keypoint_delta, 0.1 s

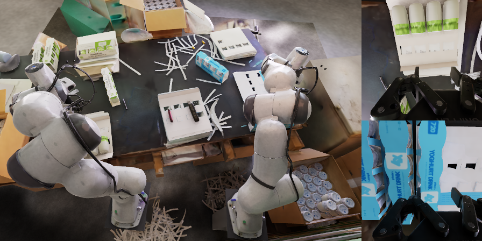R 598 1011 786, 0 100 2, -18 -2 98, 63. L -550 921 561, 0 100 0, -99 0 -14, 65. Camera 1151, 2 87 50, 100 -2 0

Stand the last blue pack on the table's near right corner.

R515436453499499490499503499 L500500500505500501496500499
